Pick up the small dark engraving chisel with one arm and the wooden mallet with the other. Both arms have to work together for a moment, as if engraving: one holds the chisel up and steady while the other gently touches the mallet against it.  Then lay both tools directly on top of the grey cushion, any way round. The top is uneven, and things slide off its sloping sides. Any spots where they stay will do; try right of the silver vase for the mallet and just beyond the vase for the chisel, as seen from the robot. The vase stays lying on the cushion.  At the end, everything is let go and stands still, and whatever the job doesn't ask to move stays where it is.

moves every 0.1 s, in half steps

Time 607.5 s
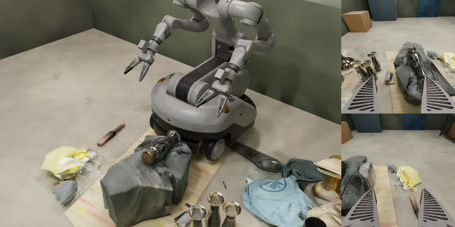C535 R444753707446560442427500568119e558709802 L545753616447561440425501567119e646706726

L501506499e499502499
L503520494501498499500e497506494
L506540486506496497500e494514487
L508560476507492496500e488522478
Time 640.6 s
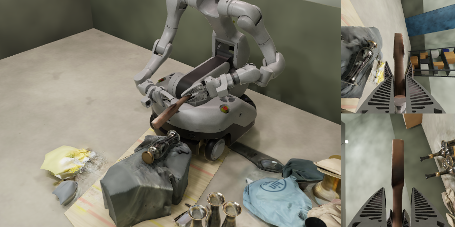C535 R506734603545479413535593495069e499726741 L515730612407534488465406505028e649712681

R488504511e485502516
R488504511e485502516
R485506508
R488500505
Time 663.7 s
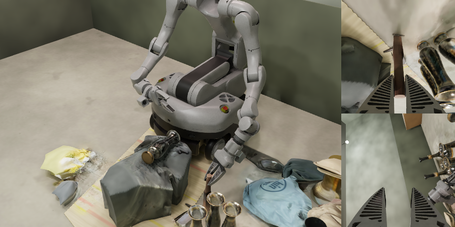C535 R501736608545479413535594495069e494726746 L545817558446580475542500409028e619718653

L499498499
L501498501
L504498502
L506498500
L507498502
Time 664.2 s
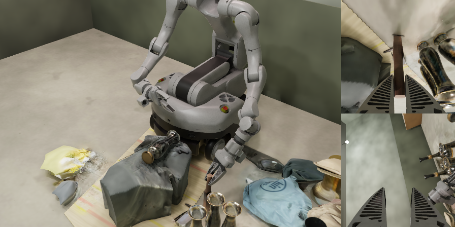C535 R501736608545479413535594495069e494726746 L546817558446580475542500409028e619718653

L507498502
L506498503
L506498503
L507498505
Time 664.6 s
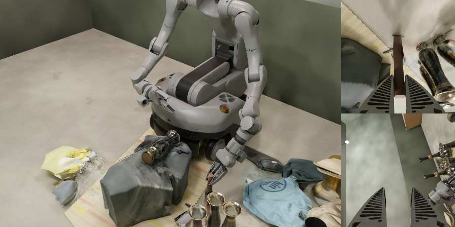C535 R501736608545479413535594495069e494726746 L547816558446580475542500409028e620718654

L507498505
L507500505
L507500505
L507500505
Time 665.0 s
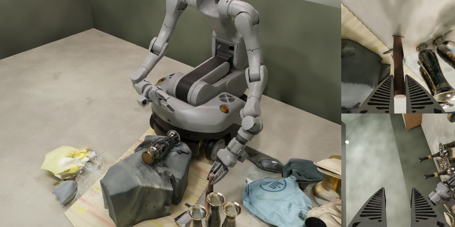C535 R501736608545479413535594495069e494726746 L548816559446580475542500409028e621718655

L508500503
L508500503
L510500505
L508500506
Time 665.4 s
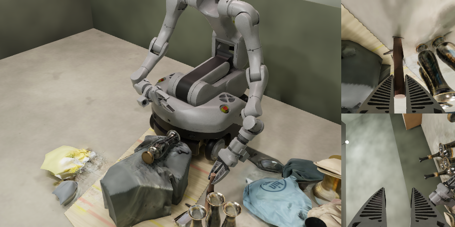C535 R501736608545479413535594495069e494726746 L550816559445580475542500409028e622718656

L507500505
L508500503
L508500503
L508500503
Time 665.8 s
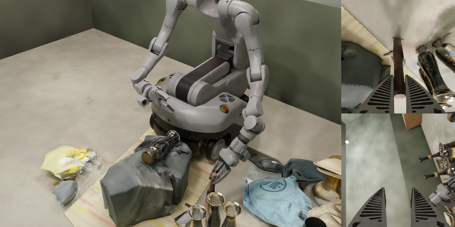C535 R501736608545479413535594495069e494726746 L551816560445580475542500409028e623718656

L508500503500498500490
L508500503
L507500505500496500490
L506502503
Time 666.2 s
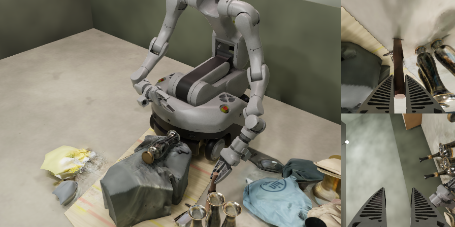C535 R501736608545479413535594495069e494726746 L552816560446580474543500410028e624719658

hold
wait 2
L499500501
L497498500
L494496500499502501490
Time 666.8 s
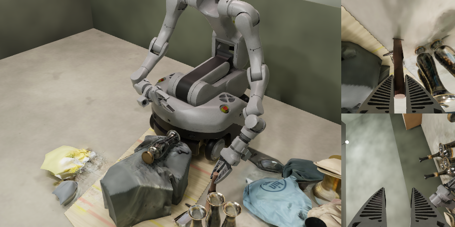C535 R501736608545479413535594495069e494726746 L552816560446580473544500410028e624719658

L492496500497506503490
L491498502496508504490
L491498502496508504490
L494500503497506503490
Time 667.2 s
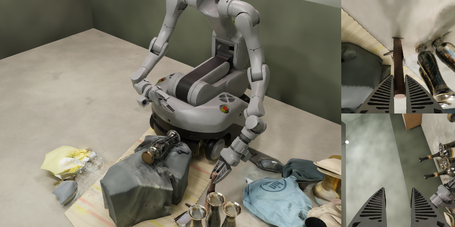C535 R501736608545479413535594495069e494726746 L552816561444578474540498408028e625719658

L496498501
L496498501
L494498500
L496500498
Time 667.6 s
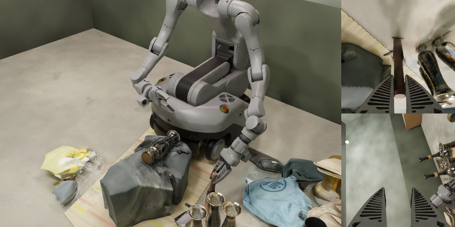C535 R501736608545479413535594495069e494726746 L552817561443578474539498408028e625719658

hold
L499500501
L501500501
L506500503
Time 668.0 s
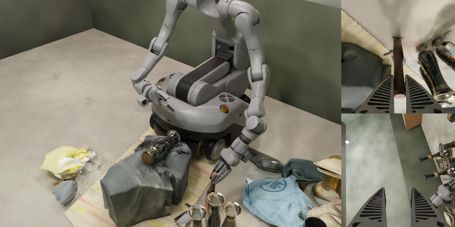C535 R501736608545479413535594495069e494726746 L552817561443578474539498408028e625719658

L508500503
L510500505
L508500503
L508500503
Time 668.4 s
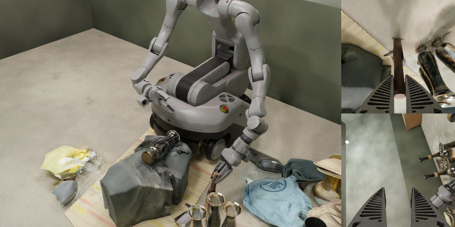C535 R501736608545479413535594495069e494726746 L553817561443578474539498408028e626719659

L508500503
L510500505
L510500505
L510498505
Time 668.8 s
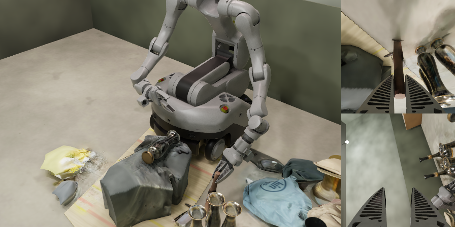C535 R501736608545479413535594495069e494726746 L555817562443578474539498408028e627719660

L508498503
L508498503500498500490
L507498502
L506498503500496500490
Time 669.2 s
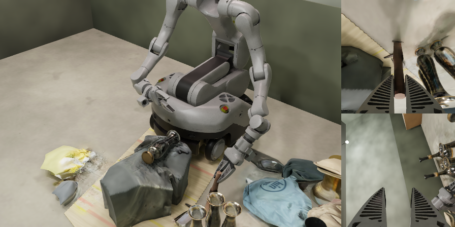C535 R501736608545479413535594495069e494726746 L557817563444578473541498409028e628719661

L507498502
L504498502
L503498500500496500490
L504498502
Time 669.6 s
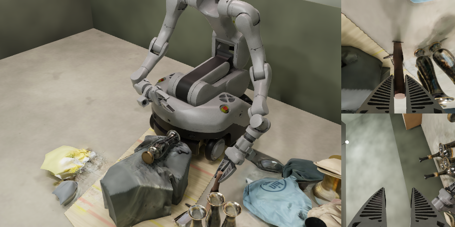C535 R501736608545479413535594495069e494726746 L558817563444578472543498410028e628719663

L506498503500496500490
L507498502
L504498502500496500490
L506498500
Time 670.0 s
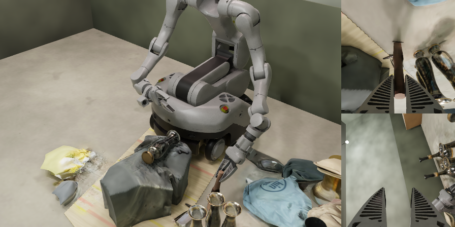C535 R501736608545479413535594495069e494726746 L559817564445578471545498411028e629720665

L504498502499496501490
L507498502
L504498504500496500490
L503496503
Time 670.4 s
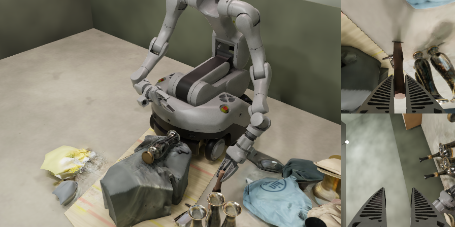C535 R501736608545479413535594495069e494726746 L561817564446578469547498412028e629720667

L500498500
hold
hold
L500498497
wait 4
L503498500500498500490
L506498503500496500490
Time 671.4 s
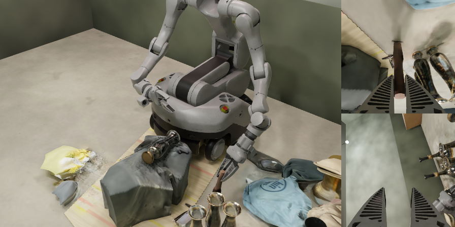C535 R501736608545479413535594495069e494726746 L561817564446578468548498412028e630721667

L508500506500494500490
L509504510500494500490
L509504510500494500490
L511504512501494499490
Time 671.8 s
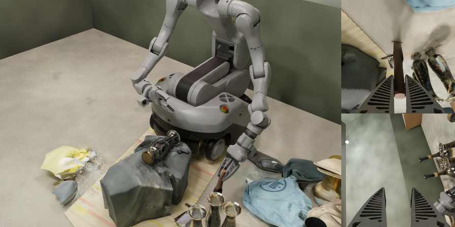C535 R501736608545479413535594495069e494726746 L562816565447578466552497415028e630722671

L511504512501494499490
L511504509501494499490
L512504510501494499490
L514504509501494499490
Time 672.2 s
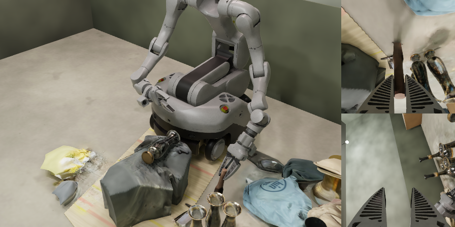C535 R501736608545479413535594495069e494726746 L564816566449578464555498417028e630723674

L514504509500494500490e493510522
L512504510500494500490e492510524
L502504514500496500490
L506502513501496499490
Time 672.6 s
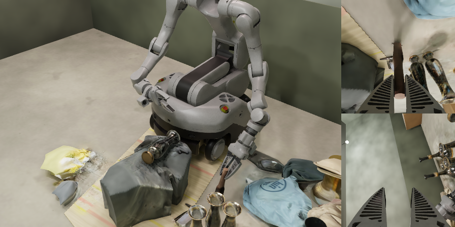C535 R501736608545479413535594495069e494726746 L565816567450578462558498419028e629724677

L514504509501494499490
L514504509501494499490
L511504512501494499490
L511504509501494499490
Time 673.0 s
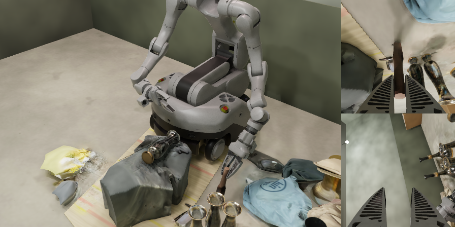C535 R501736608545479413535594495069e494726746 L567816569451578460561498421028e629724680

L510504508
L510504508500496500490
L510502508500496500490
L507502507
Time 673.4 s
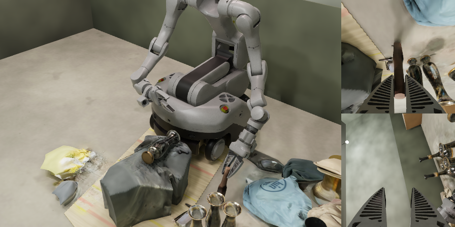C535 R501736608545479413535594495069e494726746 L568816569452578459563498423028e629725682

L507502507501496499490
L508504509501494499490
L508504509
L510504508500496497490
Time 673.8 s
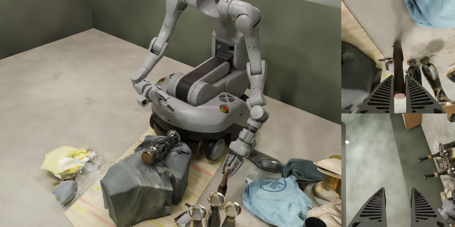C535 R501736608545479413535594495069e494726746 L569816570454578458565498424028e629725684

L511502509500496497490
L508502509
L508504509500496500490
L510504508500494500490e489506518
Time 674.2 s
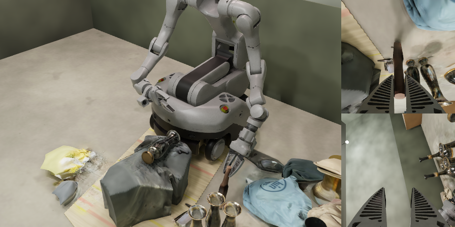C535 R501736608545479413535594495069e494726746 L571817571455578456568497426028e628726686

L507504510
L501502507
hold
hold
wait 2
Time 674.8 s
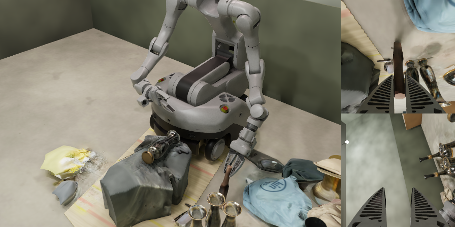C535 R501736608545479413535594495069e494726746 L571817572455578456568498427027e627726687

hold
hold
L497492500
L496484498501502499490
L488486492501510499490
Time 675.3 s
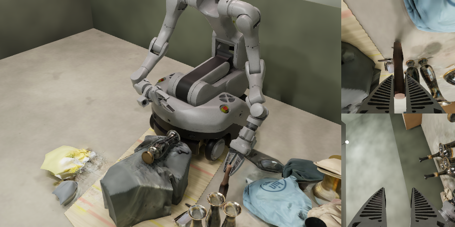C535 R501736608545479413535594495069e494726746 L570815572455578457567498426027e628726686

L479490486501518499490
L474490480499522499490
L480490481499516499490
L478494482500514500490
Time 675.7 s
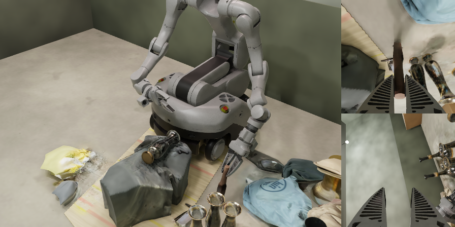C535 R501736608545479413535594495069e494726746 L567814570451579464558498418027e630724678

L473496482500518500490
L473494479500520500490e511480444
L477492480500514500490e511480452
L483492481499512499490
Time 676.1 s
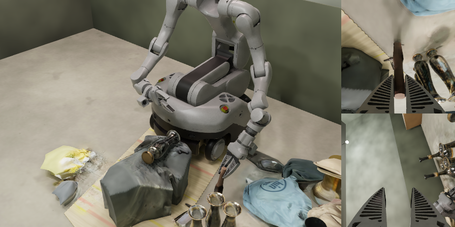C535 R501736608545479413535594495069e494726746 L563815567449580470548498412027e631721670

L480494483500514500490
L477494486500514500490
L479494486499512501490
L481494488500510503490
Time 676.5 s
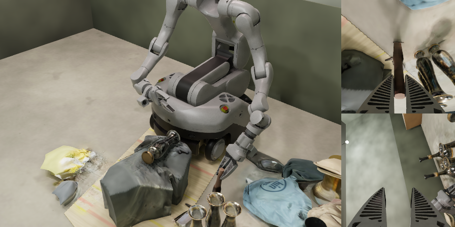C535 R501736608545479413535594495069e494726746 L560815565447581474540497408027e630719663

L482496489501508501490
L482494489500508500490
L485494489499508501490
L486496491499508501490
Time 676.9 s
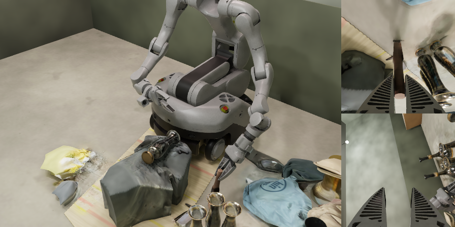C535 R501736608545479413535594495069e494726746 L558815564446581478535497406027e629717659

L488498492501506501490
L488496492501506501490
L486496491500506500490
L485496492499506501490
